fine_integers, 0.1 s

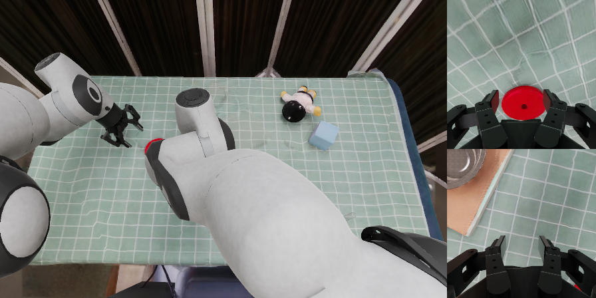R 436 46 87, -20 -2 -98, -22 98 3, 45. L 561 298 70, -14 -31 -94, 90 -45 1, 60. Camera 226 -18 826, 37 1 -93, 3 -100 0
43552,4576,8685,3297,-29189,-69,4486,56126,29796,6969,24839,15351,-4210,5968

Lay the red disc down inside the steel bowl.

46541,9151,8815,9413,-29903,34,5897,57340,29894,4608,25818,15336,-3141,5980
